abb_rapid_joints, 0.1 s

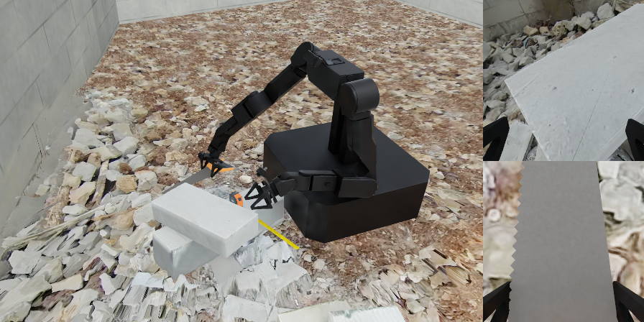R joints -34 26 39 -7 -22 33 2, 450 -406 15, 46 17 -87, 37 -93 1, 83. L joints -4 -12 -4 106 -6 -3 -32, 441 238 309, 94 2 -35, -10 -95 -31, 99. Camera 891 1434 1375, -27 -78 -56, -95 33 0
T_ROB_R: MoveAbsJ [-33.9,25.9,38.8,-7.5,-22.3,33.1,2.1], vmax, fine, tool0;
T_ROB_R: g_MoveTo 82.8;
T_ROB_L: MoveAbsJ [-4.0,-11.9,-4.3,105.7,-6.3,-2.8,-31.9], vmax, fine, tool0;
T_ROB_L: g_MoveTo 99.3;

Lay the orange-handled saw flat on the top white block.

T_ROB_R: MoveAbsJ [-33.1,26.4,38.4,-9.0,-22.8,32.5,3.0], vmax, fine, tool0;
T_ROB_R: g_MoveTo 41.9;
